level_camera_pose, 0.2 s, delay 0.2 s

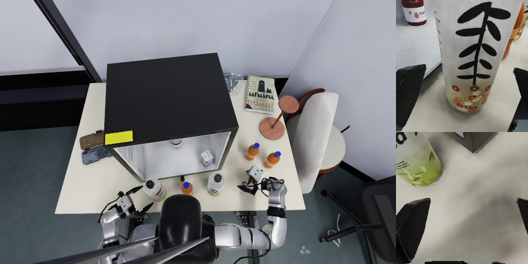R 216 949 234, -68 65 35, 56 14 82, 84. L -227 926 155, 79 20 58, 59 0 -81, 84. Camera 1031, 0 89 45, 100 0 0
R554737308432565535556514582084 L443732289579520558559500419084

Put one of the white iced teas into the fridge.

L453732295579521557559499419084
